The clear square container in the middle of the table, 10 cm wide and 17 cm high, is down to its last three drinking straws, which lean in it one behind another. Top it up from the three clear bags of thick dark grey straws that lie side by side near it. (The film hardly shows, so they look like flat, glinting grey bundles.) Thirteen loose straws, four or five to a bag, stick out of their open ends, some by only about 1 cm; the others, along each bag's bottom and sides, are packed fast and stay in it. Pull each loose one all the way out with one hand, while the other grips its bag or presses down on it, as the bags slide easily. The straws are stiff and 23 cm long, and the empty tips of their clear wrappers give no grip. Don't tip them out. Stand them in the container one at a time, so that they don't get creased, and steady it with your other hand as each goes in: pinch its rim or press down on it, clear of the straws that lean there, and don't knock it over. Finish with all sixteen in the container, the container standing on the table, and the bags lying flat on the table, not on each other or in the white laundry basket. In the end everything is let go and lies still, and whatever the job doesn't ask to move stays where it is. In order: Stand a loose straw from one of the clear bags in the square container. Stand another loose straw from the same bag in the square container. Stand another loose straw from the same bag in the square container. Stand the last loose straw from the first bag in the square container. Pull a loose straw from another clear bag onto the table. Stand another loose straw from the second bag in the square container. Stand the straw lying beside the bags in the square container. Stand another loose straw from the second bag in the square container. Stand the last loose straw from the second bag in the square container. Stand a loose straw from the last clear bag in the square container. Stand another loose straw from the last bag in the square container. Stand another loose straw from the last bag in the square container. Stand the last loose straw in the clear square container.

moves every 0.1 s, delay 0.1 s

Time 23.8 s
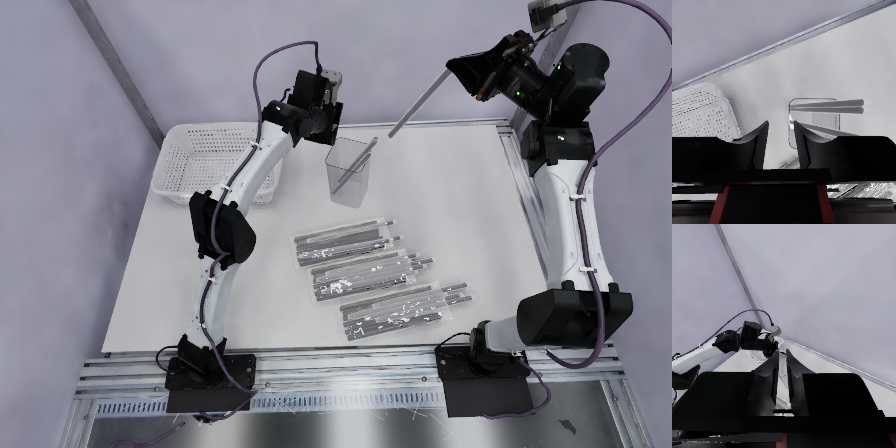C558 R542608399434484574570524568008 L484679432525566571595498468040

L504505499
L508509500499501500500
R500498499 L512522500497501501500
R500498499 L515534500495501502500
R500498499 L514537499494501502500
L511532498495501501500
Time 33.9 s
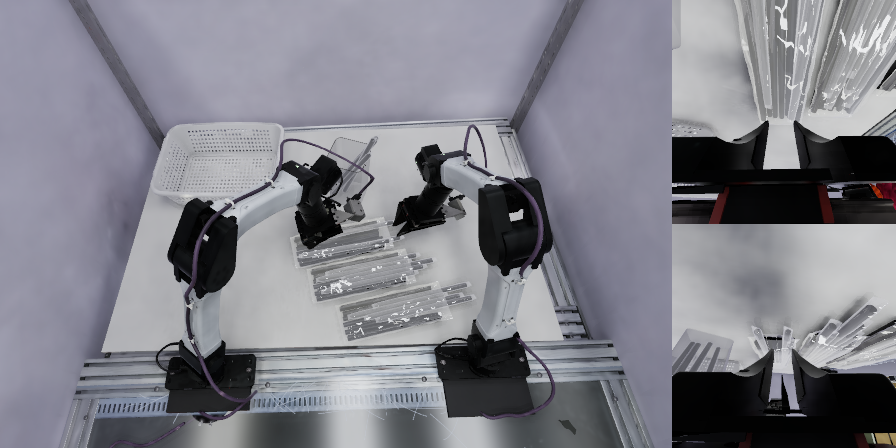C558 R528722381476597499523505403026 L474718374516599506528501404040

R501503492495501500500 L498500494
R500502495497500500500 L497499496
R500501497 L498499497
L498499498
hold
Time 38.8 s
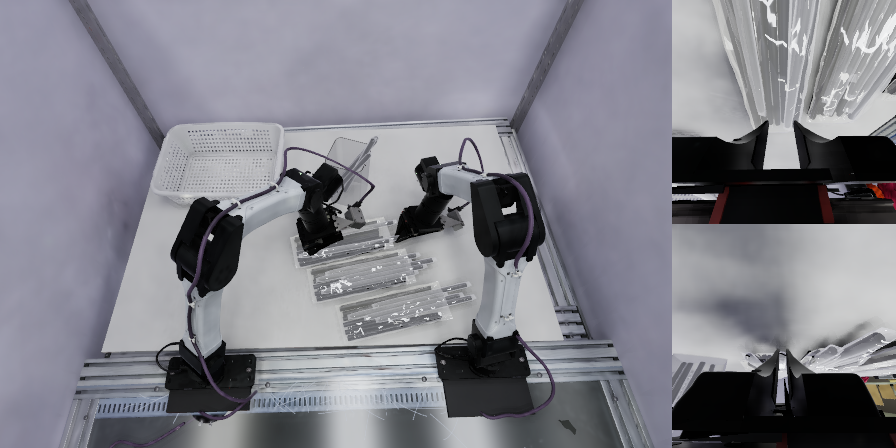C558 R528732381476597496521501402008 L474724373516599503527499404040

R500500498 L500503500
R501501498 L500503500
R507495500 L500503500
R514490502 L500503500
R537487507500500498493 L500503501
R559487511501500496493 L500503501
R575482515505499494493 L500503501
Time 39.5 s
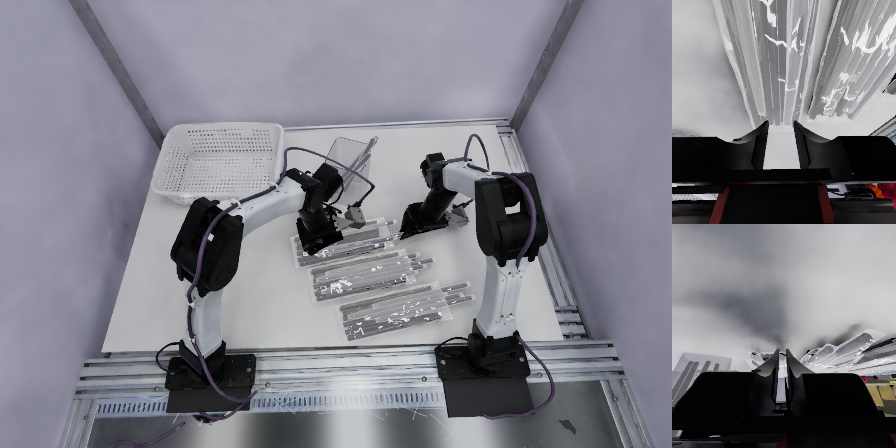C558 R537730383478597496520501402008 L474724373516599503527499404040

R581479515508497492492 L500503500
R576466513516493487492 L500503500
R570453512523491482492 L500503500
R555432511532488478492 L500503500
R545418512538486476492 L500503500
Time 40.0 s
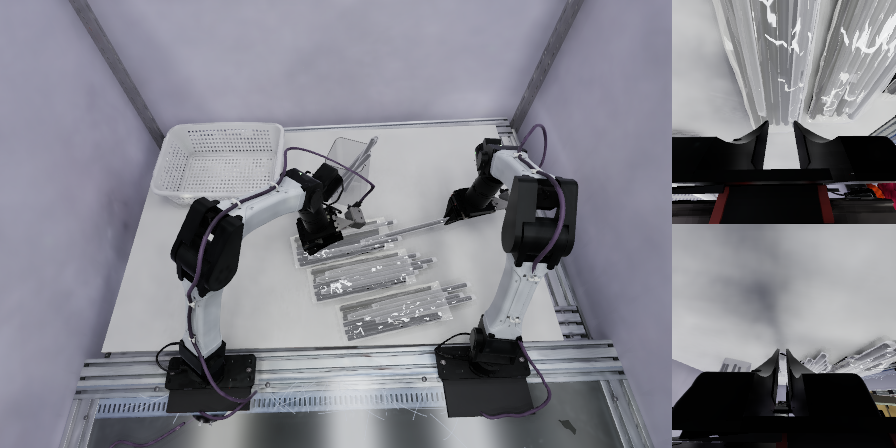C558 R565718390490599513522515404008 L474724373516599503527499404040

R527413506537484479492 L500501500
R514415502532483482492 L500499501
R504418500527483486492 L500491501502498499500
R499416499525482488492 L501483501503495497500
R495410499525481489492 L501458501507488493500
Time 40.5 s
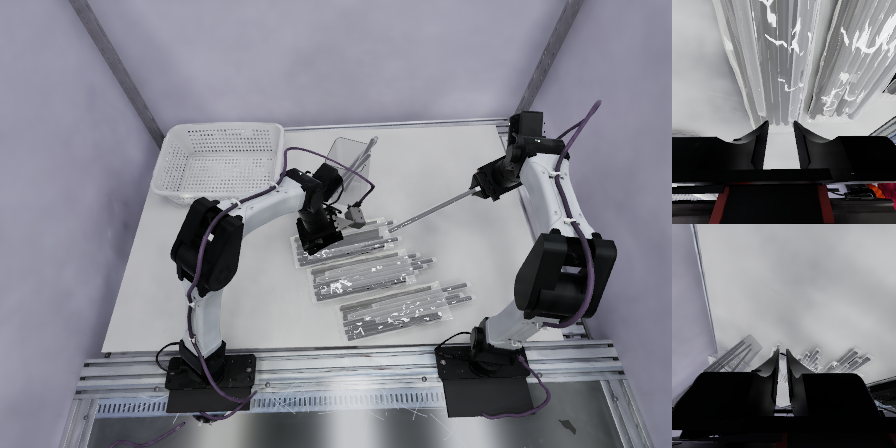C558 R571685390502586551544545422009 L474724373516599503527499404040

R491405497526481490492 L501434502510482489500
R486405496528479490492 L501404502515474484500
R483406496529477490492 L501380502519469480500
R477411499532474490492 L500371508521465477500
R473414502535471489492 L499371514521463477500
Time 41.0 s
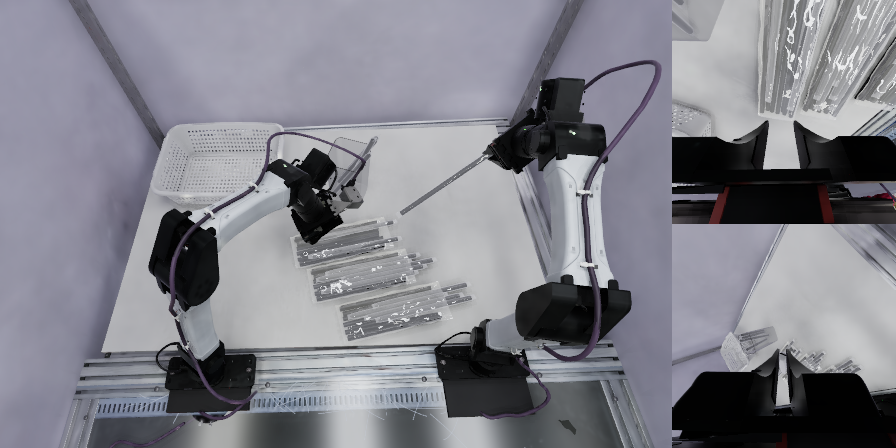C558 R568651389497565576564560452008 L476699375529593523550506413040

R468423507538469488492 L500392530520461476500
R465425513543468487492 L500410544518460477500
R463427518546468486492 L503436565518461477500
R462430519548468486492 L508450585521462476500
R460434519548467486492 L515471598520466478500
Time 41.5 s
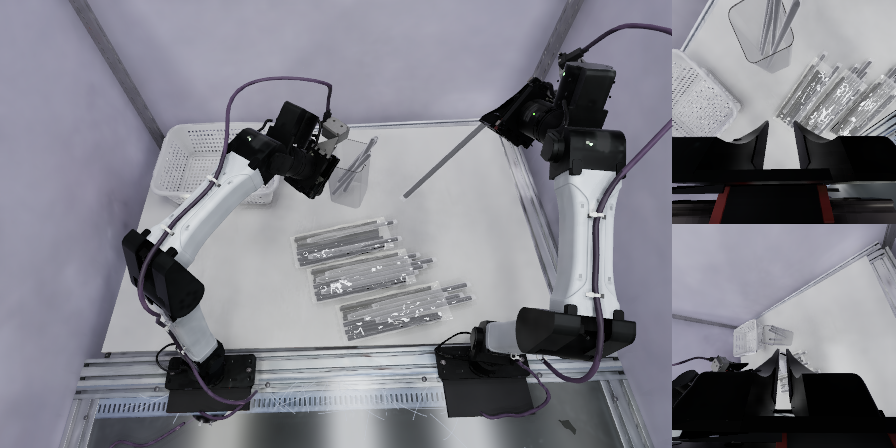C558 R559631391475534591579561499008 L480672393535576555581506442040

R460434518549467486492 L518483603518470480500
R461433515549468486492 L521490594514478484500
R461433513548468487492 L520492582511484488500
R467447510540474489492 L514487557508490492500
R473459507532479491492 L507481538507493494500
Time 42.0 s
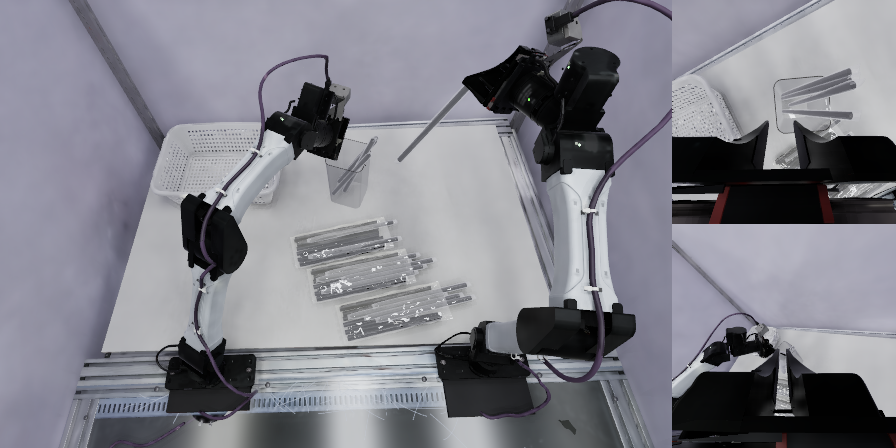C558 R548614399446498584576541550008 L489684428529567568592500461040

R481469500524486493492 L498475516505494496500
R486475495518491495492 L493469505504495496500
R490480494514494496492 L491467501504495496500
R492484495511496497492 L492468501504495497500
R493486496510497498492 L492471501504495497500
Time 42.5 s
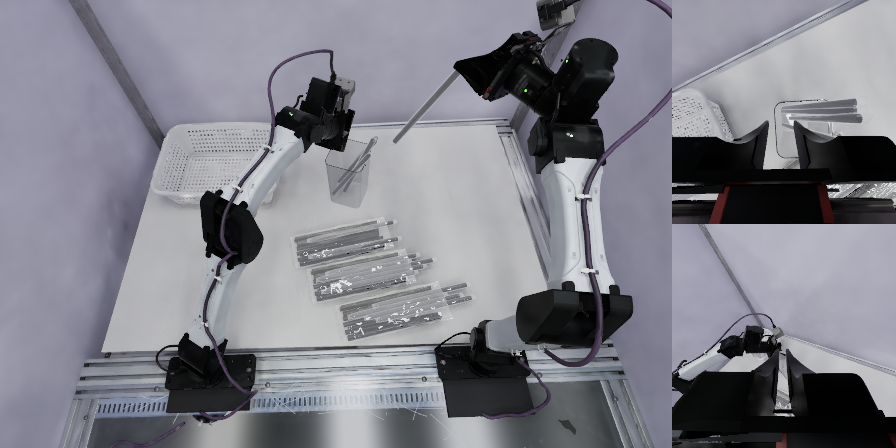C558 R545609400438489578572531562008 L490684431529567569593499462040

R494487497509497498492 L492472501504495497500
R495489497508498498492 L492481501503496498500
R497492498506499499492 L493488500502497499500
R499496499503500499492 L495498499500498500500
L497508498498499500500
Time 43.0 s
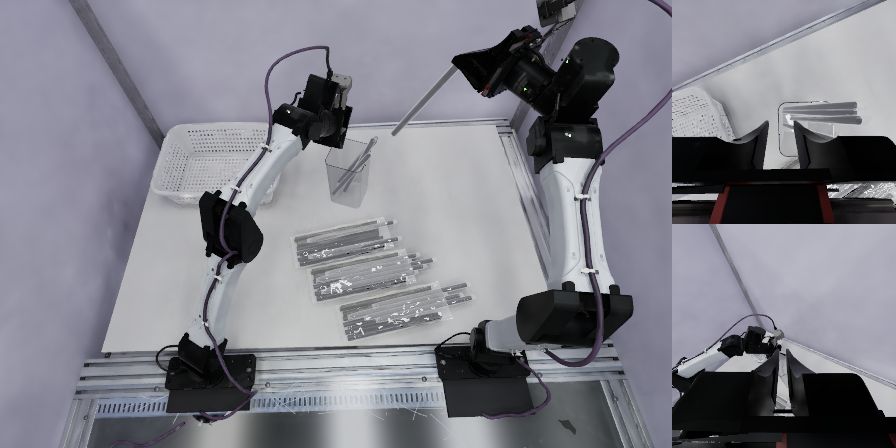C558 R543606399436484575571524566008 L489683432527566570594498465040

L498518498496499501500
R501502500 L498526498495499502500
R500502500 L499523499496499502500
R501502500 L500524500496500502500
R500502500 L501519501497500501500
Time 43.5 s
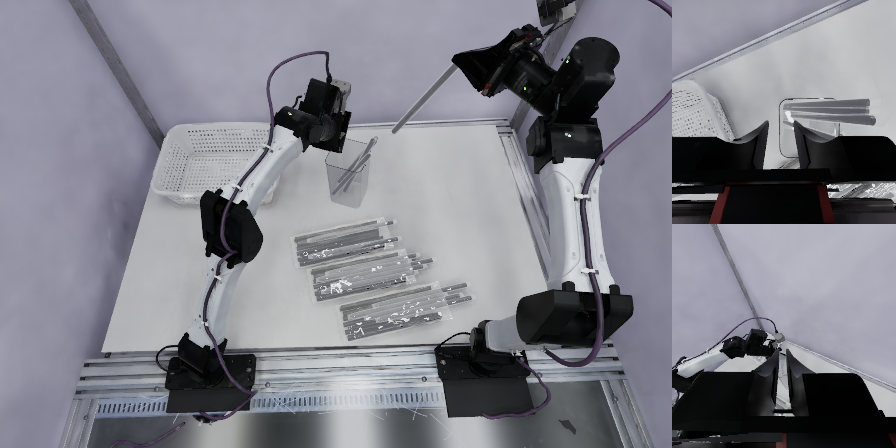C558 R543605399436484575571523566008 L488687431525570567594498466040

R500502499 L501516501
R500502499 L501513501
R500502499 L501511500
L501511500
L501511500
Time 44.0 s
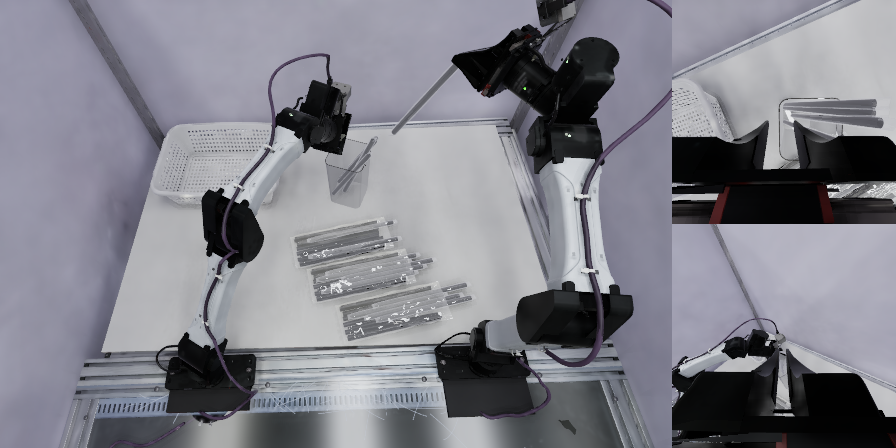C558 R544606399436485575571524566008 L488689431525571566594498467040

L501508501
L501504502
L502501502
hold
hold
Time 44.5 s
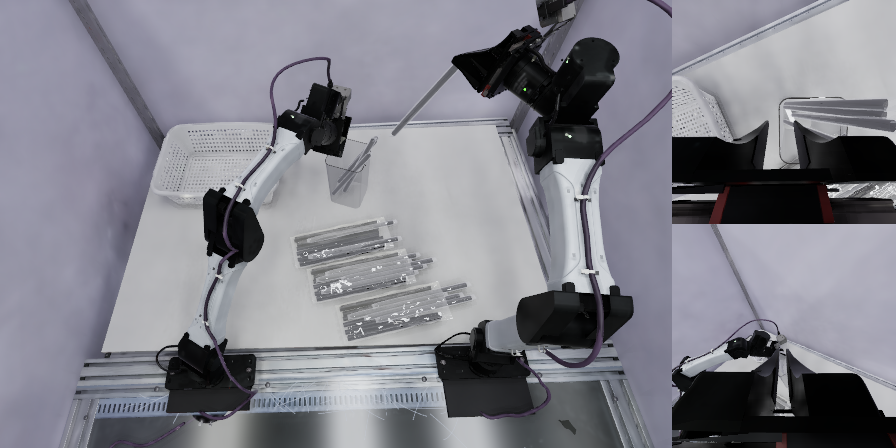C558 R543606399436485575571524566008 L488691431524571566594498467040

hold
hold
hold
R493501506 L500500500500500500460
R485501511 L500500500500500500460
R466503525500499499492 L500499500500500500474
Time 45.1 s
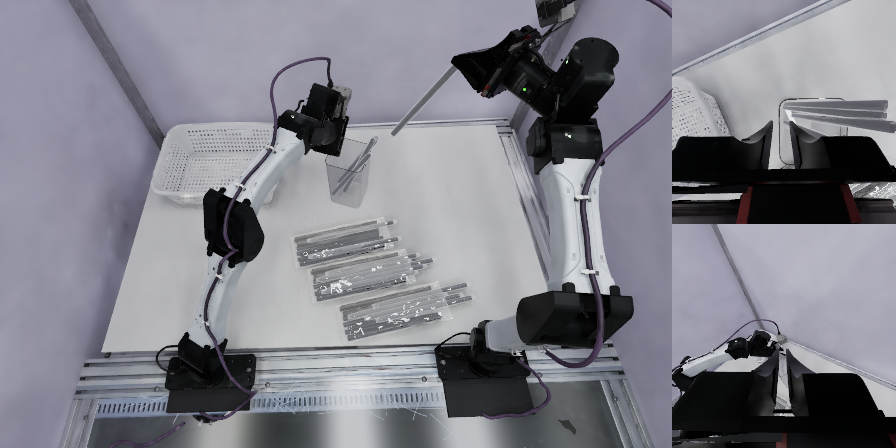C558 R541606398434485574570524567008 L488692432525571566594498467002

R453504541500501498492
R444508554500503497492
R442511559500505496492
R454528550500506494492 L500501500
R464541541500507493492 L500502500
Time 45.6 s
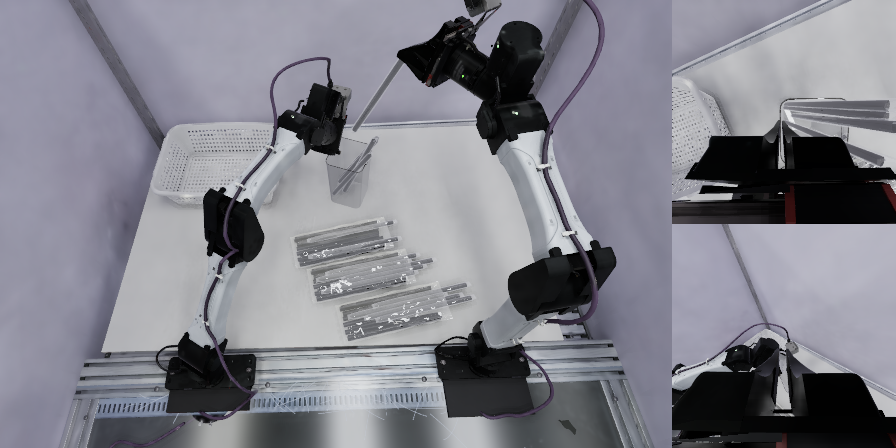C558 R516612413429489570567523571008 L488692432525571566594498467002

R477556528501506493492
R482564522502505493493
R483570520502504493493
R482565516504503494492
R481558515506502494492
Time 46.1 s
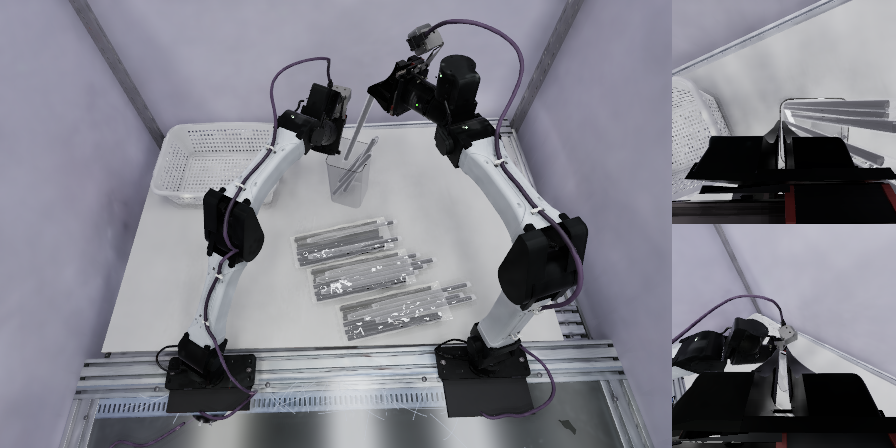C558 R507642418431503572571520567008 L488692432525571566594498467002

R480560516506501494492
R480562518506501494492 L500501498
R480563517505501494492 L499502498
R485548515506501496492 L499502498
R489531513506502498492 L499502497
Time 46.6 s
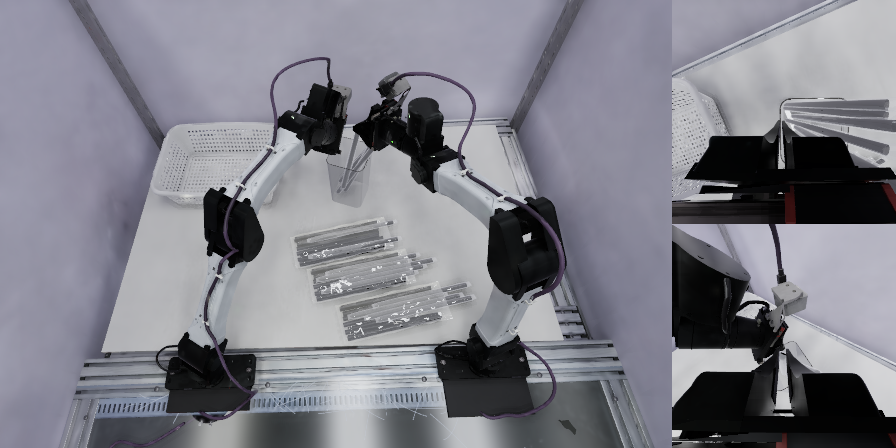C558 R499672420430513570572515568008 L488692432525570567594498467002

R494508511508502500492 L499502497
R497495510508502501492 L499502497
R498492508507501501492 L498502497
R498495507505501501492 L498502497
R498498506503501501492 L498502497
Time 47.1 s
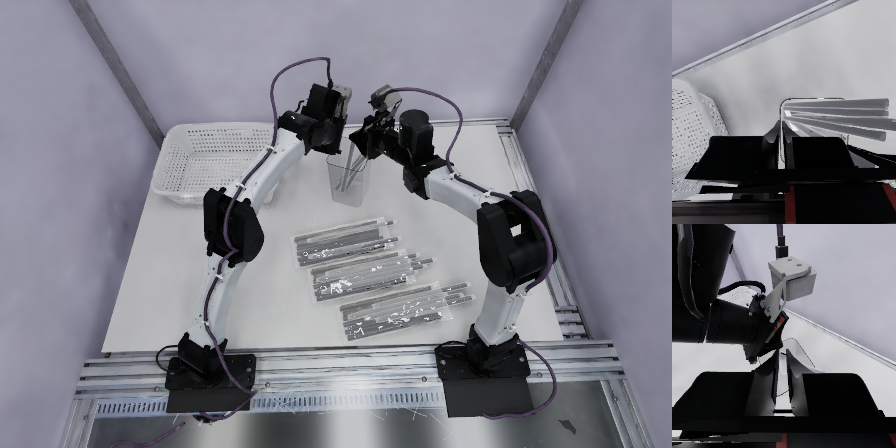C558 R498673421431510571572511568008 L488692432525570567594498467002

R498498506503501501492 L499502497
R499499505 L499502497
R499499504 L498501497
R499498503 L498501498
R500497501 L498502498
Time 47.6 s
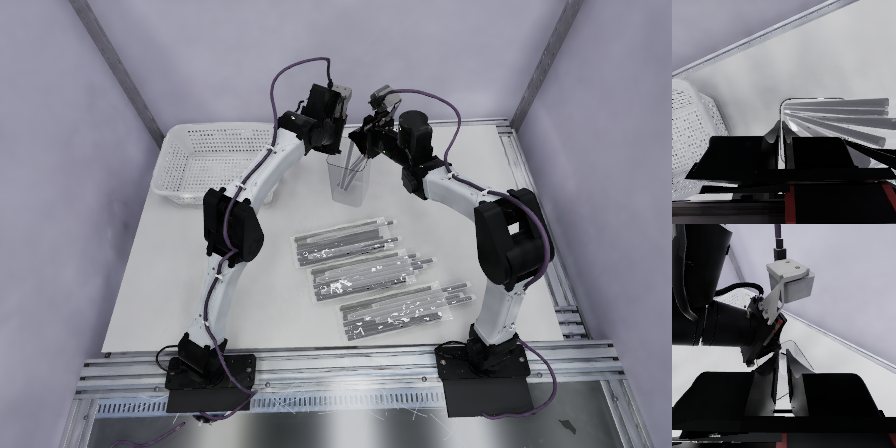C558 R498673423431508572573510568008 L488692432525570567594498467002

R500498501 L498501497
R500497500 L498501497
R500498500 L499501497
L499501497
L498501498
L498501498
L498501498
L499501498
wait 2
R500498500500500500514
R500498500500500500514
R500498500500500500513
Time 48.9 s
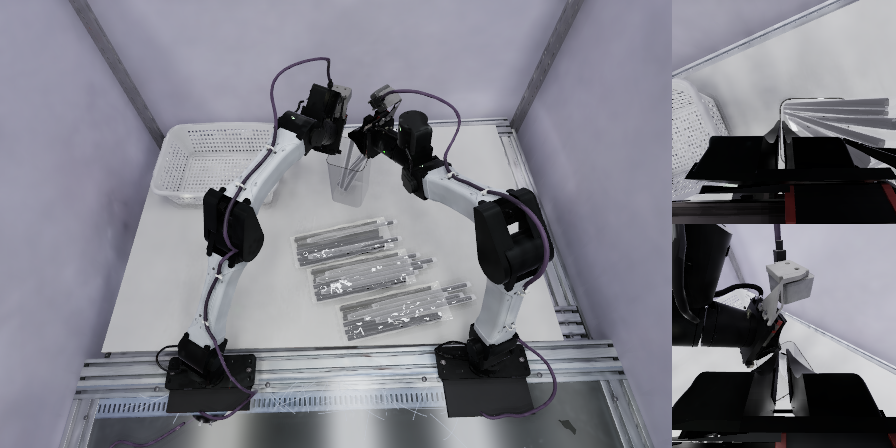C558 R498673423431508572573510568020 L488692432525570567594498467002

hold
hold
hold
hold
hold
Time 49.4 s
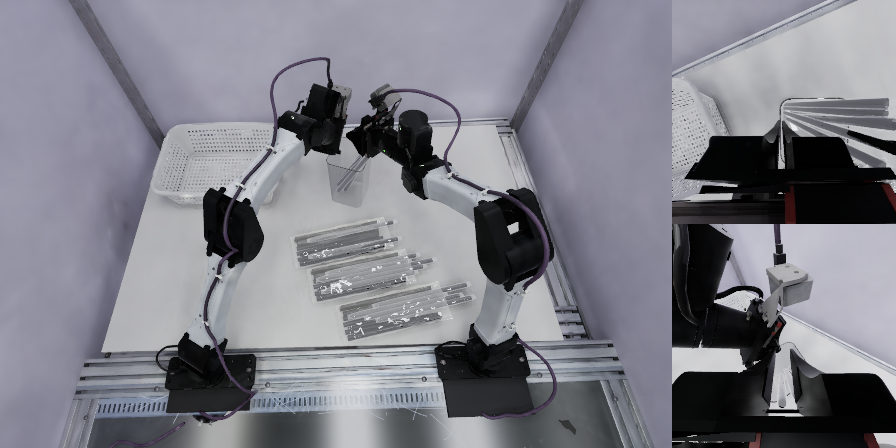C558 R498673423431507572573510568021 L488692432525570566594498467002

hold
hold
hold
hold
hold
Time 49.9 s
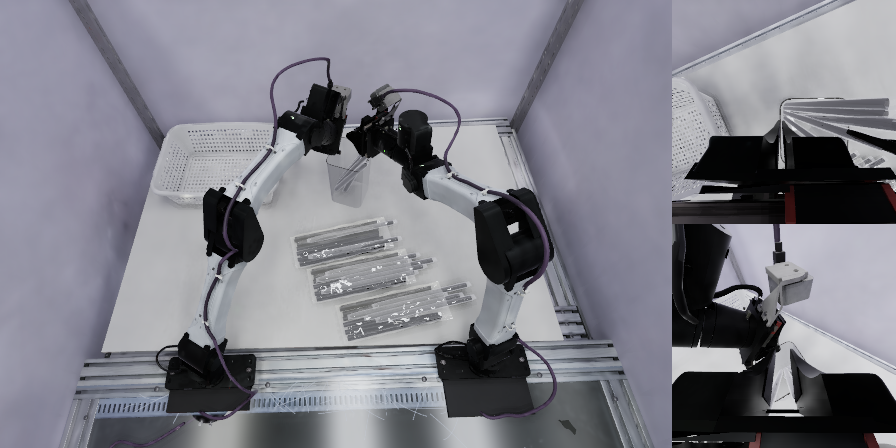C558 R498673423431508572573510568021 L488692432525570566594498467002

R503491497500500500505 L500500500500500500538
R506483493500500500505 L500500500500500500538
R515461483499501501500 L502498503502500499531
R524439473 L508489513507500496500
R529440468489510505500 L509487515509500495500
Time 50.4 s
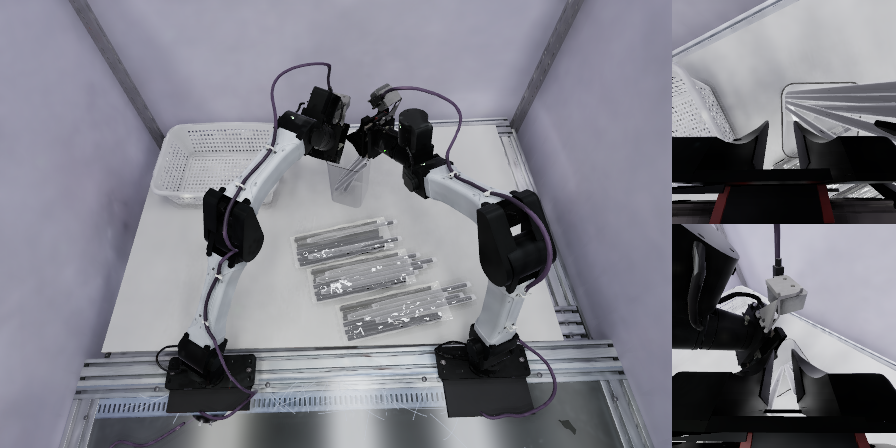C558 R500669420432512572573511567026 L486696427521577560594500467040

R534454468478518509500 L509485516509500495500
R533490473465526511500 L509478516511500494500
R531524477454529511500 L508470514512500494500
R527549480449531512500 L506449510515501493500
R525556479448532512500 L504428505518502492500
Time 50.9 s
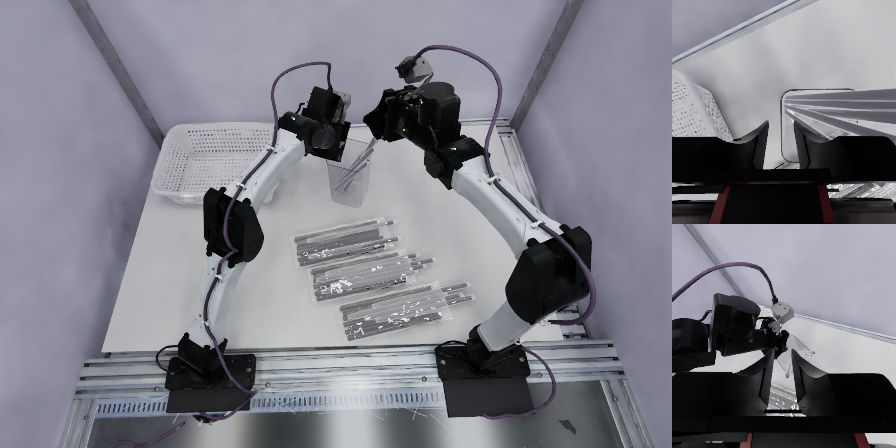C558 R510653411448525582584535542026 L487695430523574563594499467040

R522561479449533513500 L496426478512510498500
R519565481450534512500 L489430452506518503500
R517573483450534512500 L484449428496525509500
R516577482449534512500 L483471413488530514500
R516576480450535512500 L485497408483534518500
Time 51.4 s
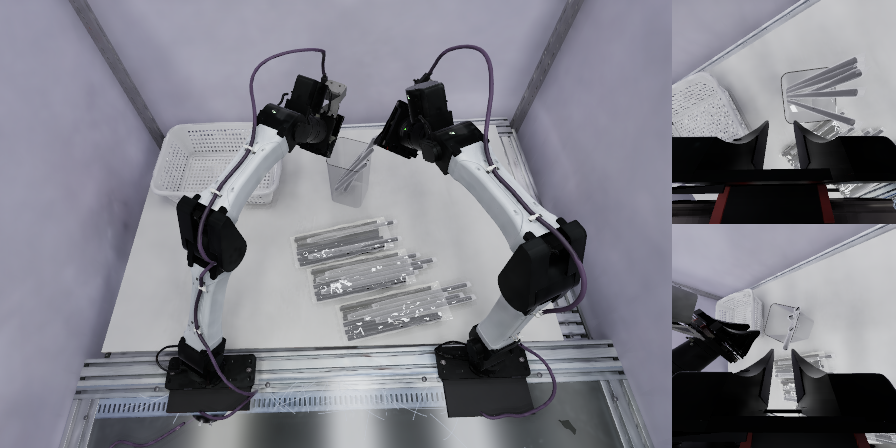C558 R515670405470563572582555486026 L481675415529574561588505452040

R516571479452535512500 L485518405479536521500
R518568479453536512500 L484538412478537522500
R518566479453536512500 L485547421479537520500
R517570477453536513500 L488559438482535517500
R515574474452535513500 L492567453485533514500
